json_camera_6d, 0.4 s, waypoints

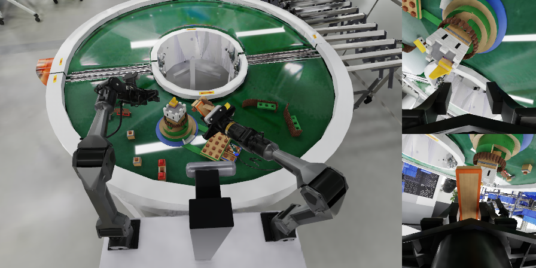R 28 -73 870, -58 -42 69, -68 71 -14, 31. L -214 -140 941, 40 8 91, -91 15 39, 51. Camera 920, 1 -57 -82
{"right": {"position": [0.028, -0.073, 0.870], "rotation": [0.436, 0.558, 0.706, -0.685, 0.715, -0.143], "gripper": 0.031}, "left": {"position": [-0.214, -0.140, 0.941], "rotation": [0.105, 0.986, -0.132, -0.909, 0.149, 0.389], "gripper": 0.051}}

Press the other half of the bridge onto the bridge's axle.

{"right": {"position": [-0.019, -0.044, 0.861], "rotation": [0.272, 0.836, 0.476, -0.752, 0.494, -0.438], "gripper": 0.000}, "left": {"position": [-0.362, -0.156, 1.016], "rotation": [0.453, 0.886, -0.097, -0.878, 0.463, 0.122], "gripper": 0.051}}
